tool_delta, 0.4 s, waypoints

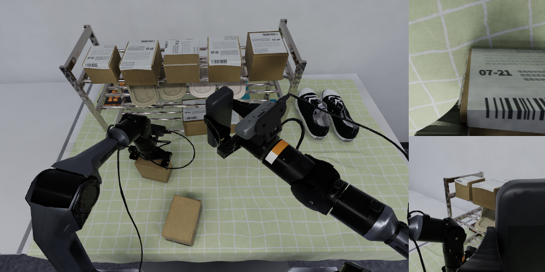R 23 343 305, -69 0 73, 73 1 69, 62. L -200 687 372, 0 100 -1, 97 0 -24, 88. Camera 749, -3 82 58, 100 3 0

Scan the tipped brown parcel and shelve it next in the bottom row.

R501500500500500500459 L495501502500496501483
